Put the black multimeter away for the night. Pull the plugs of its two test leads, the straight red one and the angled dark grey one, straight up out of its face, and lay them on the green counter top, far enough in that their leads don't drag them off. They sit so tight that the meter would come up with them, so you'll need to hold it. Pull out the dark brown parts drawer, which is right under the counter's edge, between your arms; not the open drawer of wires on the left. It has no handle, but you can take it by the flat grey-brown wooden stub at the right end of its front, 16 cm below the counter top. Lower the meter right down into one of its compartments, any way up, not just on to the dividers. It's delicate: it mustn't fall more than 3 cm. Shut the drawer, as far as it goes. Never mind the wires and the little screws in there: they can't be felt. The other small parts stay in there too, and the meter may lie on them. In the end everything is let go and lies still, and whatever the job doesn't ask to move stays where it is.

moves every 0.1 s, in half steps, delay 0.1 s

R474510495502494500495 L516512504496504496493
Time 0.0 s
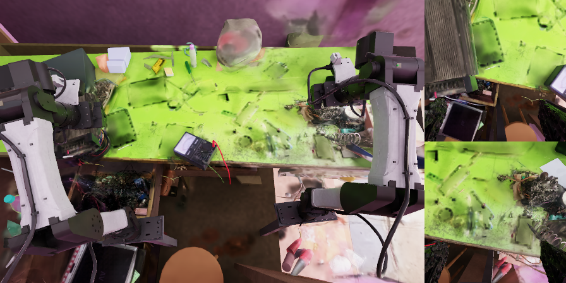C563 R580634359493589544599502512094 L405632341494588547599500513094

R448520493504490502495 L531526507491508491493
R425528489506484503490 L547540509487510487485
R419520488512486503492 L555548511485510484488
R420512492518488504500 L557548512484510480494
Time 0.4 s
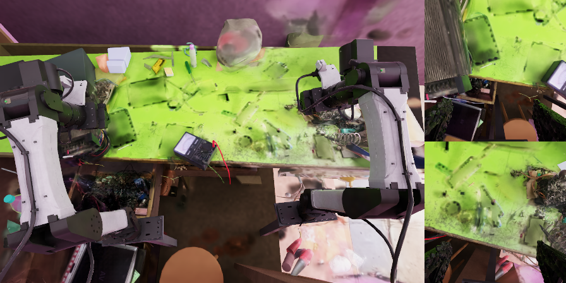C563 R569641356487591540597504523083 L410636342499591542600498508077

R450502499516496502500 L543532510490506483500
R450504501516498502492 L545530512492508483488
R443508502516498504492 L553534511490508481489
R426518497516492504500 L563542514488512479494
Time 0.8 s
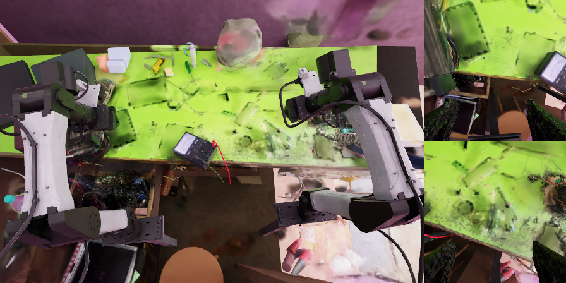C563 R558644354483589542595504531075 L416641343505593536600493504066

R450506501516496504500 L551532513492508481500
R451504505518498504492 L549532513492508481488
R443504504518496506492 L553532513492508479488
R424512499518492506500 L563540516488512477494
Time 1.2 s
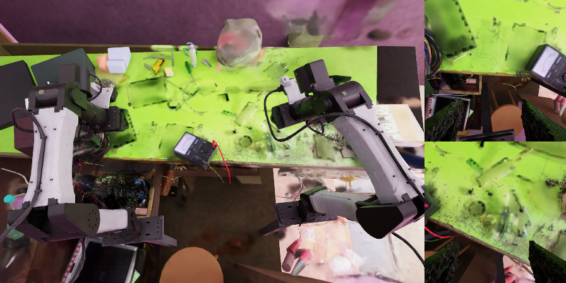C563 R547648353479588543592504538067 L423647344512594531599487500055

R445504503516496506500 L551534513490508481500
R447504507517498508492 L553532513490508481489
R441506506517496508492 L555532511490508479489
R424514501517492508500 L565540512486512477493
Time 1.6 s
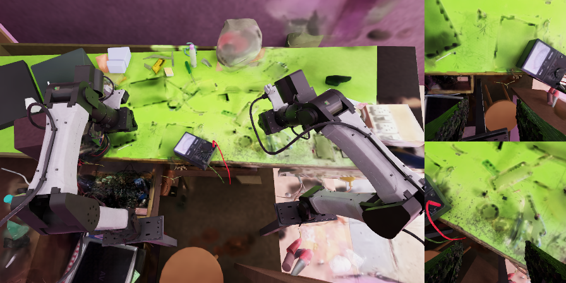C563 R537652351474586544589504545060 L429652346520595524598481496045

R441506504515496508500 L553534509488508481500
R443508510515498508492 L553532509488508481488
R435514512514496505492 L558532508488508479489
R417524504514490505495 L565538508486510477494
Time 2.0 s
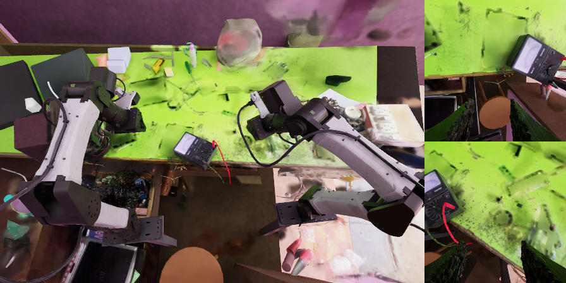C563 R527655349469584545585504552052 L436657347526595518596475492033

R437518508512494505500 L554534505488508481500
R439516510512496505492 L554532505488508479488
R433514511513496507492 L556532505486510479488
R415522504513490507500 L566540506484512476494
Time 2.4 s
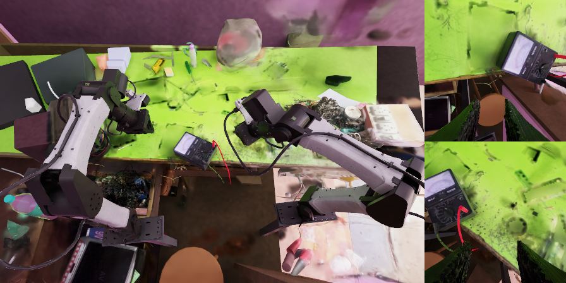C563 R518659347466583545582503558046 L441662349532594512595469490025

R435518504511494507500 L554534501486510481500
R441524510513494507494 L556532502486508479489
R440534514513492509494 L558530502484510478489
R434546514513488507500 L564536502482510476493
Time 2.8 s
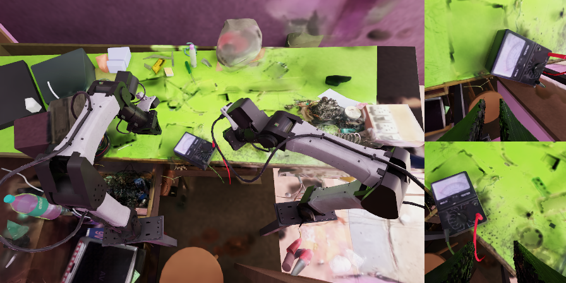C563 R507664346461581544577502564039 L449668350539592504591462486012

R444536513511490507500 L554530499484508480500
R456528514513488507500 L548522501488506481488
R466522517515488510500 L544516498488506481489
R472528515513488507500 L543518496488506483500
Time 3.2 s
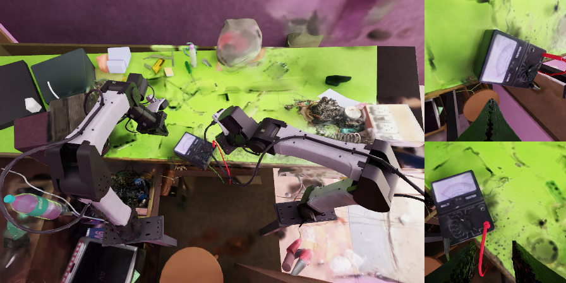C563 R501672347458579544574502567039 L455673352544590498589456485000

R475528512509488507500 L539518496487506485500
R475522512509488507500 L535510495489504485500
R477514510507490507500 L531508495489504485500
R479512510507490507500 L529506495489504487500
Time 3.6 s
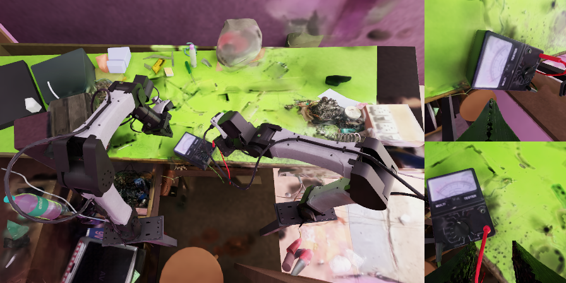C563 R500677348456578545571500570039 L458676352547588494587453485000

R481512508505492507500 L529506495491504487500
R483516506506492505500 L529504495491504487500
R485516507506492505500 L528502497493504487500
R487512507506494505500 L524500496493504487500
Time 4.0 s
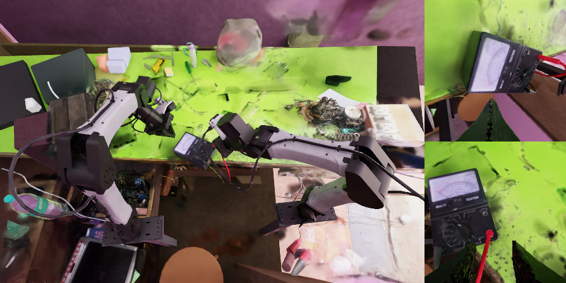C563 R498680348454577545569500572039 L459678352548587492586451484000

R489504507504494504500 L522498496493502489500
R489500507504496504500 L519496496493502489500
R491500505504496504500 L519494496495502489500
R491500507 L517494496495502491500
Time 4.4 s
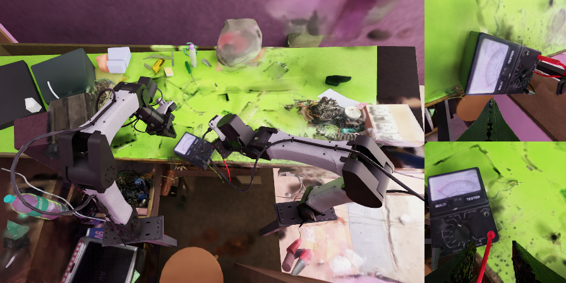C563 R498680348453576544569500573039 L460678352549587491585450484000

R493500505 L517494496495502491500
R495500506 L515494495495502491500
R498502504 L511494495497502494500
L505494494
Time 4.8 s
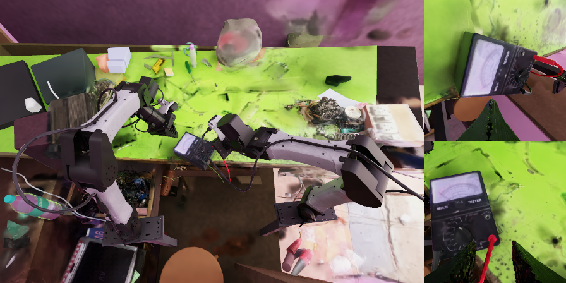C563 R497680349451575545568500574039 L462678353552585490583447485000

L501496494
L499498494
L499500494
L499500494
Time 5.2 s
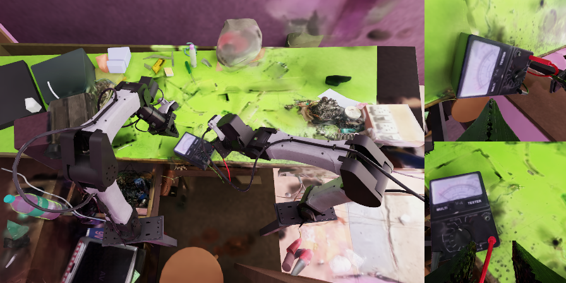C563 R497680349451575545567500574039 L463678353553584490583446485000

L498500496
L498500496
hold
hold
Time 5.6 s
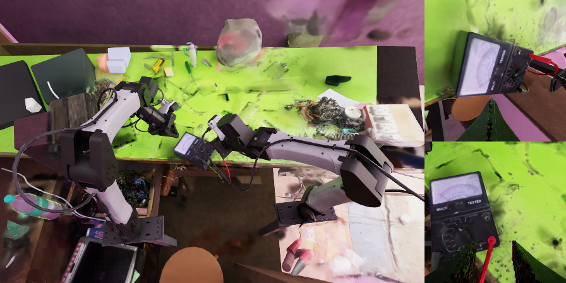C563 R497680349451575545567500574039 L462678352553584489583446485000

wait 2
L512516497
L525530492
L543552488
L553568489500498502500
L542556500504496502500
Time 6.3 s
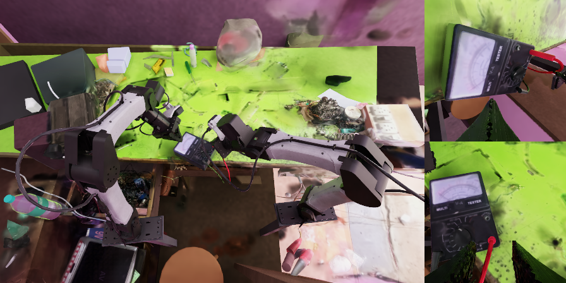C563 R497680349451575545567500574039 L468683348552584485582446483000

L537556512506494501500
L531562515506492501500
R498512502500502498495 L521564514504490502500
R496524504500502498495 L513558513504492502500
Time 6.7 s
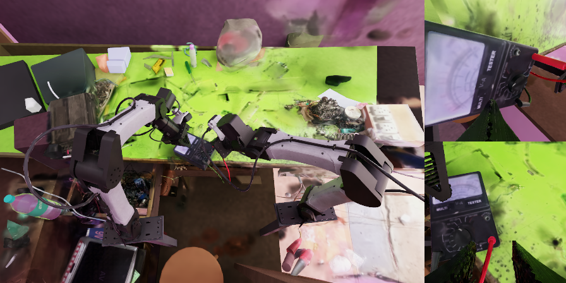C563 R497680349451575545567500574036 L474690346552584484582446483000

R489538505498504500491 L504538517506492503500
R485544507500504500493 L498526518506492503500
R483536508502504502493 L491530511503494506500
R483526508503504506500 L484538502499494512500
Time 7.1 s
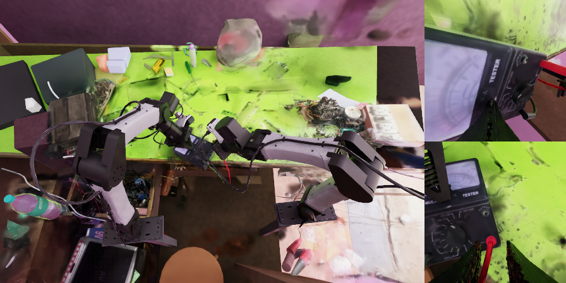C563 R496689349454578543567499574026 L475692347552584485582446483000

R485508509503504506500 L476550496496494516500
R487496507505504507500 L471554491494494520500
R489490505503504506500 L467560489494494523500
R491490505503504506500 L467560489494494522500
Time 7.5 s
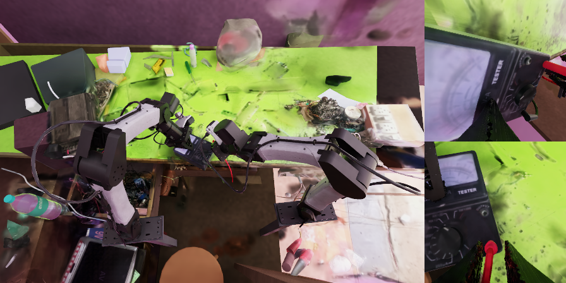C563 R495691350453577544567499574024 L475693347552584485583446484000

R494492503502504504500 L465564487492494523500
R494494501 L461570484491496525500
R496494502 L458574482489496529500
R498494504 L456578482489494531500
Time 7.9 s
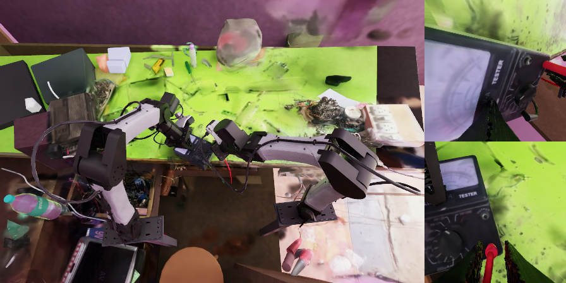C563 R495690350453576544568500573024 L475693347552584485583446484000

R500496504 L452582479487494533500
R500496504 L448586477487494535500
R498496502 L448586477487496535500
R498498502502500500476 L448586477487496535500
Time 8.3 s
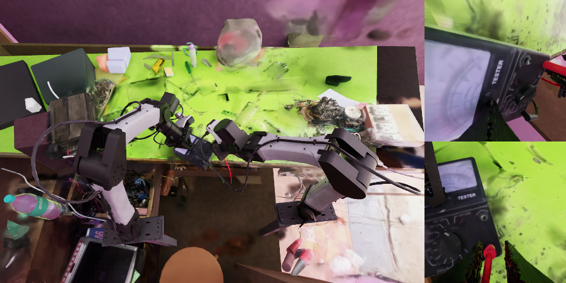C563 R495690351453576545569500572024 L475693347552584485583446484000

R498498500502500500476 L448586477487496535500
R500498502502500500492 L448586475487494535500
R500498502502500500493 L448586475487494535500
R500498502502500500493 L448586475487494535500
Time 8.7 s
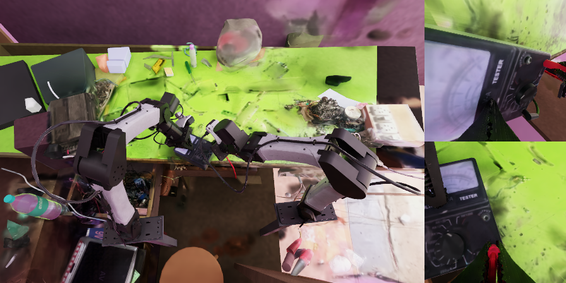C563 R495690351453576545569500572008 L475693347552584485583446484000

R500498502502500500493 L448586475487496535500
L448586475487496535500
L448586475487496535500
L448586475487494535500
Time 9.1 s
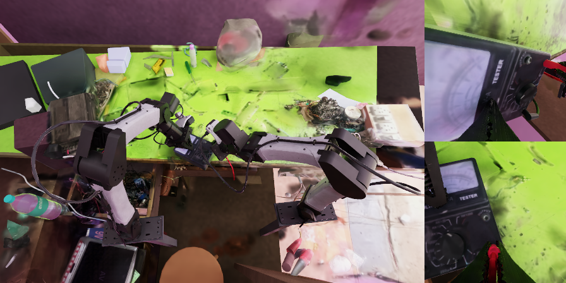C563 R495690351453576545569500572008 L475693347552584485583446484000

L448586475487494535500
L448586475487494535500
L448586475487496535500
L448586475487496535500
L448586475487496535500
R495490506504500502493 L448586475487494535500
R491482509505500507493 L448586475487494535500
R484468515509500511493 L448586475487494535500
R478456518513500515493 L448586475487496535500
R476438522513500515493 L448586475487496535500
R472420523513500515493 L448586475487496535500
R472400523507500509493 L448586475487494535500
R472378521504500504493 L448586475487494535500
R501378530509504507493 L448586475487494535500
R533396531515508514493 L448586475487496535500
R565448512506508505493 L448586475487496535500
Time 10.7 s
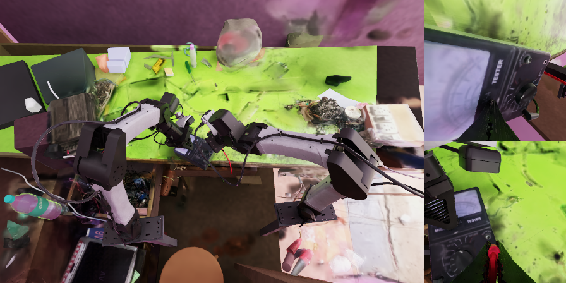C563 R492674355450570550571499571008 L475693347552584485583446484000

R585488510504510500493 L448586475487496535500
R590506509504510498493 L448586475487496535500
R596508509508510503493 L448586475487496535500
R565492510510506505493 L448586475487496535500
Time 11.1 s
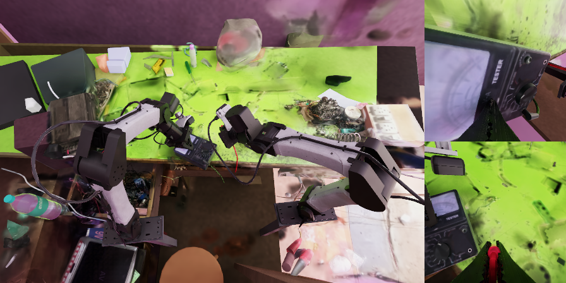C563 R507675358456569557577497564008 L475693347552584485583446484000

R559480516513506509493 L448586475487496535500
R559480518515506512493 L448586475487496535500
R578486522515508512493 L448586475487496535500
R557486514511504511493 L448586475487496535500
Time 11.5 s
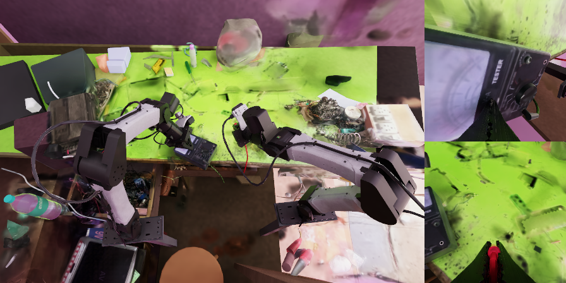C563 R519675362459564565583495556008 L475693347552584485583446484000

R546486521513502513493 L448586475487496535500
R541492528515502516493 L448586475487496535500
R557500536517504516493 L448586475487496535500
R536492526515500514493 L448586475487496535500
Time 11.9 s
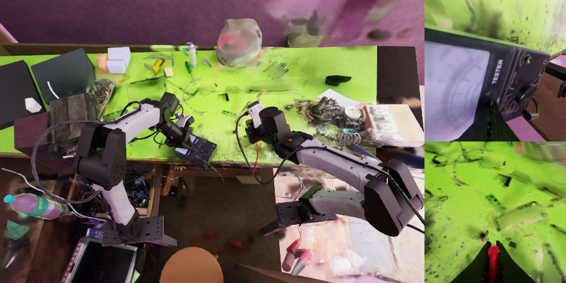C563 R531677368465559573588494547008 L475693347552584485583446484000

R519490536517498516493 L448586475487496535500
R507490551520498518493 L448586475487496535500
R518508566520502518493 L448586475487496535500
R509514549515498514493 L448586475487496535500
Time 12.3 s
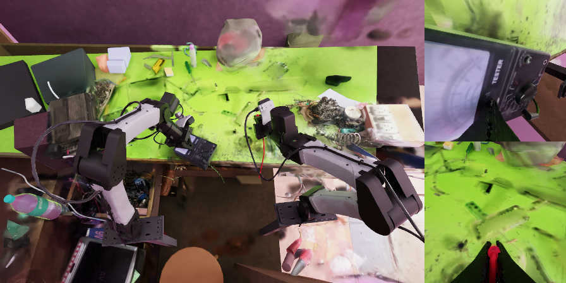C563 R538679376468551580592495539008 L475693347552584485583446484000

R497512552515498514493 L448586475487496535500
R490504563521498514493 L448586475487496535500
R494514578521502516493 L448586475487496535500
R494504562517500514493 L448586475487496535500
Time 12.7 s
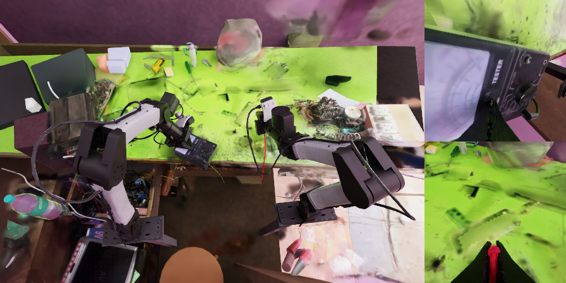C563 R540687384472547584594496534008 L475693347552584485583446484000

R490494565521500516493 L448586475487496535500
R485486569523498516493 L448586475487496535500
R487498573521498516493 L448586475487496535500
R488498557515498516493 L448586475487496535500
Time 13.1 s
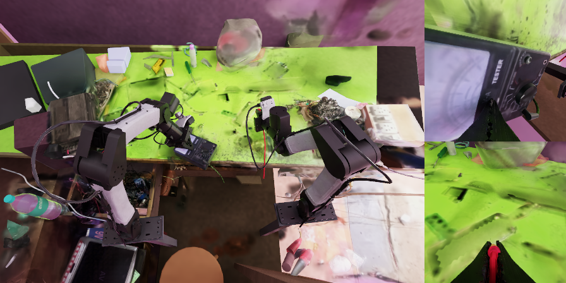C563 R542693392474542587595496531008 L475693347552584485583446484000

R487492549513496513493 L448586475487496535500
R484490541511494513493 L448586475487496535500
R486496537509492511493 L448586475487496535500
R487504529505492511493 L448586475487496535500
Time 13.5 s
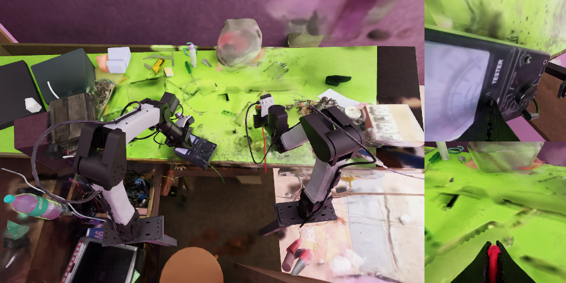C563 R542694398475538589596496528008 L475693347552584485583446484000

R487504525503492508493 L448586475487496535500
R484500525503490508493 L448586475487496535500
R484500525503490508493 L448586475487496535500
R484504523501490508493 L448586475487496535500
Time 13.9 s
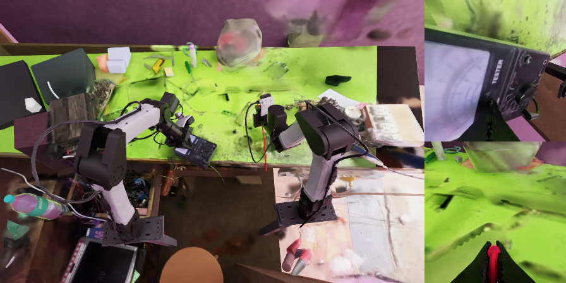C563 R542696400476536590596496528008 L475693347552584485583446484000

R484506519499490508493 L448586475487496535500
R484502515499490508493 L448586475487496535500
R485498513501490508493 L448586475487496535500
R485496511501490508493 L448586475487496535500
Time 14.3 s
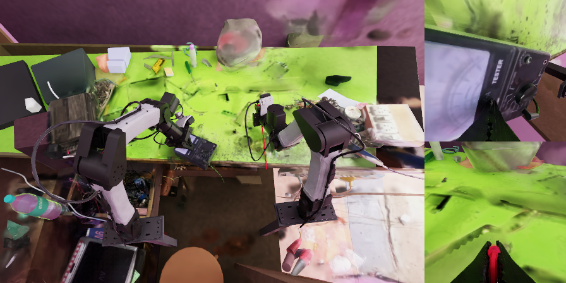C563 R542697401476536590596496527008 L475693347552584485583446484000

R485496509499490508493 L448586475487496535500
R485496509499490508493 L448586475487496535500
R485498509499490508493 L448586475487496535500
R485500507499490506493 L448586475487496535500
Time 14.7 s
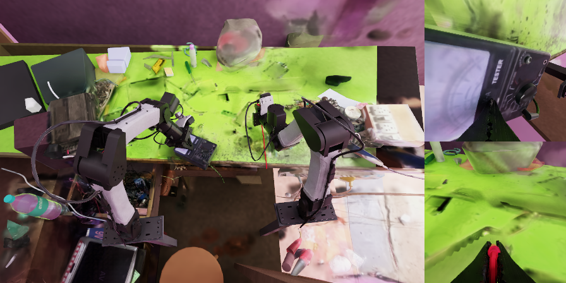C563 R542697402474535590596498529008 L475693347552584485583446484000

R488502501498492504493 L448586475487496535500
R492502499498494502493 L448586475487496535500
R496500500 L448586475487496535500
L448586475487496535500
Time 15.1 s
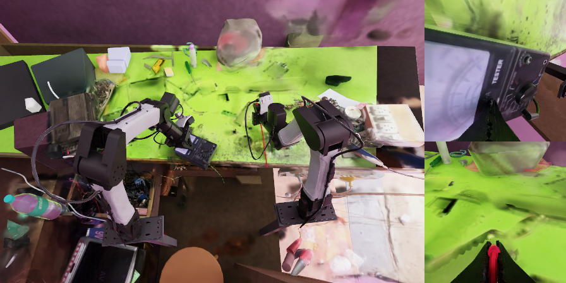C563 R540697403470535589595500532008 L475693347552584485583446484000

L448586475487496535500
L448586475487496535500
L448586475487496535500
L448586475487496535500
L448586475487496535500
L448586475487496535500
L448586475487496535500
L448586475487496535500
R502502500498502500531 L448586475487496535500
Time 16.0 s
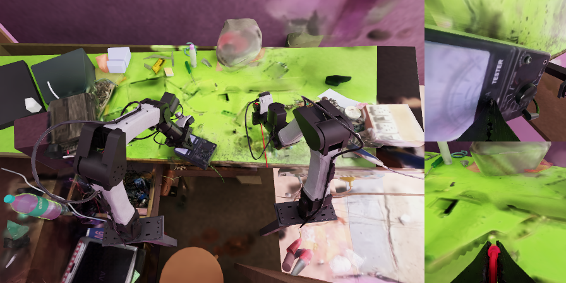C563 R540697403470535589595500533008 L475693347552584485583446484000

R502502500500502500531 L448586475487496535500
R500500500500500500522 L448586475487496535500
L448586475487496535500
L448586475487496535500
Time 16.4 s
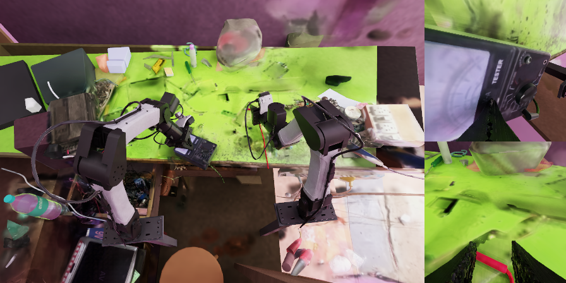C563 R540697403470535589595500533038 L475693347552584485583446484000

L448586475487496535500
R501474494496496498500 L448586475487496535500
R499448490492492495500 L448586475487496535500
R487412467487486491500 L448586475487496535500
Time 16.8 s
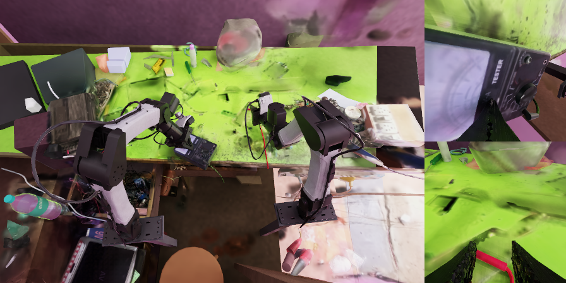C563 R541697402470539587595500532038 L475693347552584485583446484000

R471384447485478488500 L448586475487496535500
R457418425481476486500 L448586475487496535500
R451470409476476482500 L448586475487496535500
R442520398468476479500 L448586475487496535500
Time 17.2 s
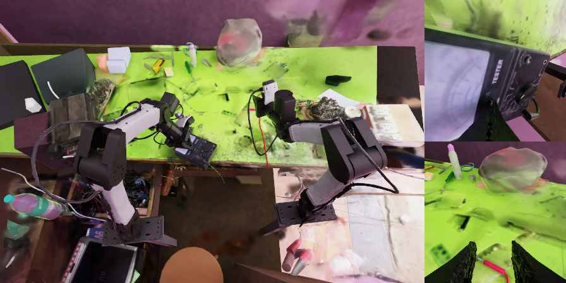C563 R537675396465539585592499538038 L475693347552584485583446484000

R446534394468478479500 L448586475487496535500
R454520397474482481500 L448586475487496535500
R461510402480486482500 L448586475487496535500
R479514428485492484500 L448586475487496535500
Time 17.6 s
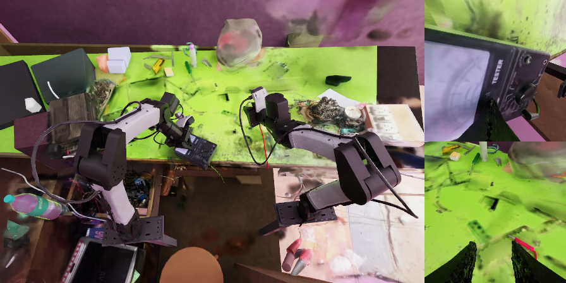C563 R527676382458551575587499550038 L475693347552584485583446484000

R483516430485494484500 L448586475487496535500
R481514426483494484500 L448586475487496535500
R469504410483490484500 L448586475487496535500
R480498434489494489500 L448586475487496535500
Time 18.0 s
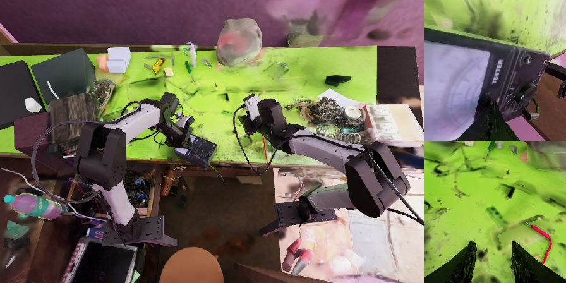C563 R521677371456559568583498556038 L475693347552584485583446484000

R482494438489496491500 L448586475487496535500
R478490438489496489500 L448586475487496535500
R463482422487492489500 L448586475487496535500
R476480441493494493500 L448586475487496535500
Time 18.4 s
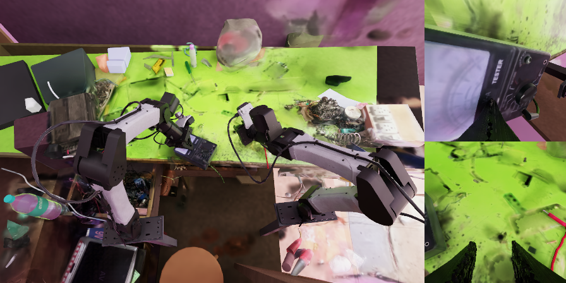C563 R516677360455565561579498561038 L475693347552584485583446484000

R481484444493498491500 L448586475487496535500
R482490436489498489500 L448586475487496535500
R468484420489494489500 L448586475487496535500
R480484442493496493500 L448586475487496535500
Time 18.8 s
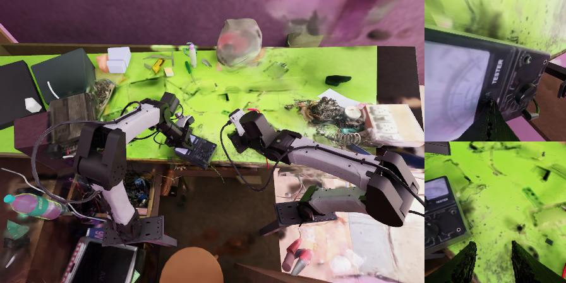C563 R510675350454570555576499565038 L475693347552584485583446484000

R487486444493498491500 L448586475487496535500
R486488438491498489500 L448586475487496535500
R471482423489494489500 L448586475487496535500
R479486444493496491500 L448586475487496535500
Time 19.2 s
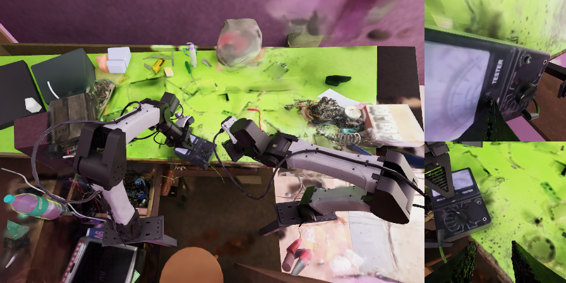C563 R504672340453573549572500569038 L475693347552584485583446484000

R478504454491498487500 L448586475487496535500
R472524453490498483500 L448586475487496535500
R457528446490494483500 L448586475487496535500
R470522457493496487500 L448586475487496535500
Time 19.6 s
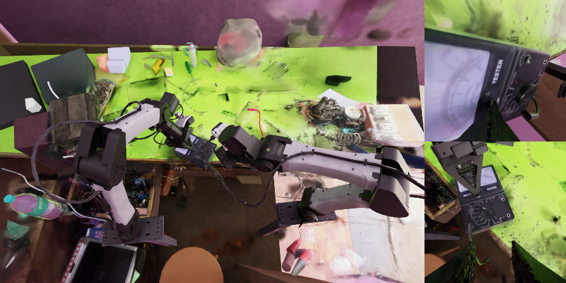C563 R497672332453577543569502573038 L475693347552584485583446484000

R479524484497500490500 L448586475487496535500
R482528500501504492500 L448586475487496535500
R478532504501504492500 L448586475487496535500
R476526504 L448586475487496535500
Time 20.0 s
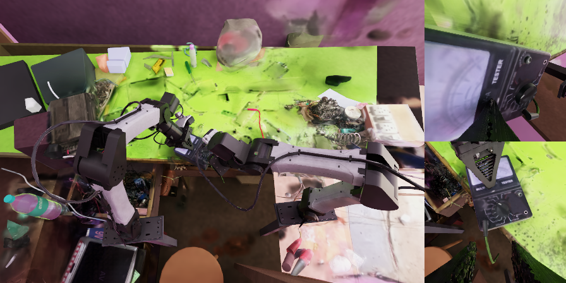C563 R494677331457581540569501573038 L475693347552584485583446484000

R472512503 L448586475487496535500
R469504505508500505500 L448586475487496535500
R469502505508500505500 L448586475487496535500
R469504505508500505500 L448586475487496535500
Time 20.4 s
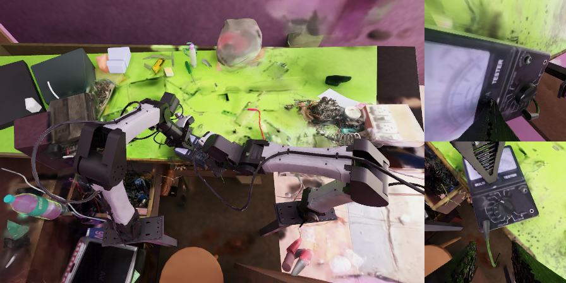C563 R492680331458582539569501572038 L475693347552584485583446484000

R471506505508500505500 L448586475487496535500
R471504505508500505500 L448586475487496535500
R476500504506500503500 L448586475487496535500
R480498502506500503500 L448586475487496535500
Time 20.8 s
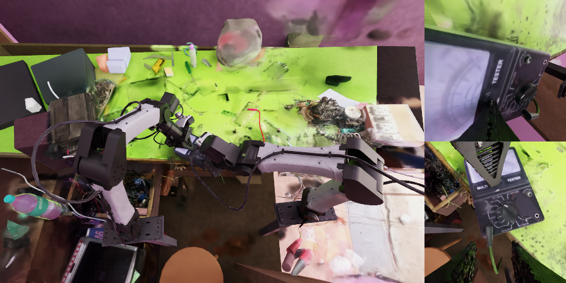C563 R490682331458582539569501572038 L475693347552584485583446484000

R484494500506500503500 L448586475487496535500
R486496501506500503500 L448586475487496535500
R488496499506500503500 L448586475487496535500
R488496499506500503500 L448586475487496535500
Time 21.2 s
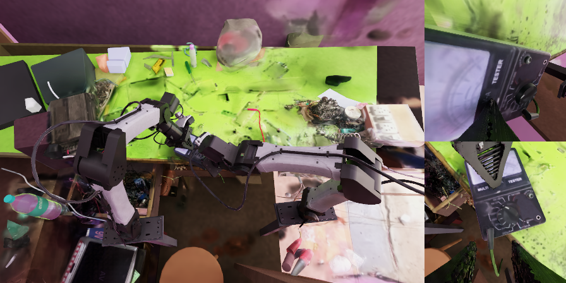C563 R489681331457581540569501572038 L475693347552584485583446484000

R490496501 L448586475487496535500
R494498503 L448586475487496535500
R496498504 L448586475487496535500
L448586475487496535500
